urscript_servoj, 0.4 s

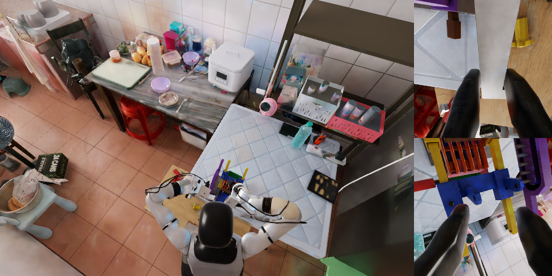R joints -119 -76 101 -45 -14 24 47, 294 -78 207, 64 21 -74, 20 88 43, 44. L joints -114 66 -109 -18 -33 37 -55, 268 111 107, 4 -9 -100, -95 30 -6, 22. Camera -139 36 1199, 57 3 -82, 8 -100 2
servoj([-2.0737, -1.3282, 1.7626, -0.7925, -0.2510, 0.4170, 0.8286]) # right
rq_move(120) # right
servoj([-1.9817, 1.1491, -1.8940, -0.3140, -0.5782, 0.6395, -0.9614]) # left
rq_move(187) # left

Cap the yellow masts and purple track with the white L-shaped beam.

servoj([-1.8507, -1.4663, 1.8098, -0.8947, -0.3102, 0.3299, 0.4000]) # right
rq_move(118) # right
servoj([-1.9627, 0.9659, -1.6279, -0.2729, -1.0496, 1.1128, -0.7127]) # left
rq_move(255) # left
